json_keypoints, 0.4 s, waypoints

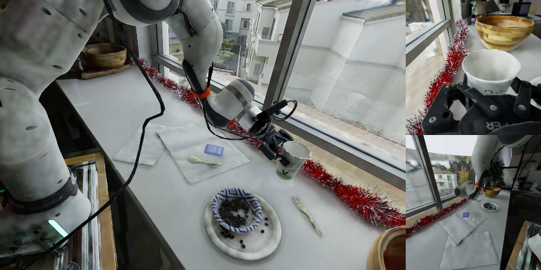R 693 -125 125, 33 -88 -35, -94 -35 -1, 80. Camera 179 -427 558, 38 71 -59, 90 -42 8
{"arm": {"points": [653.7, -19.8, 166.0, 740.0, -108.0, 124.8, 645.9, -142.7, 124.2]}}

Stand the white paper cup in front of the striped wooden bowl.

{"arm": {"points": [647.4, -19.5, 180.8, 733.6, -107.8, 139.6, 638.9, -142.7, 139.6]}}
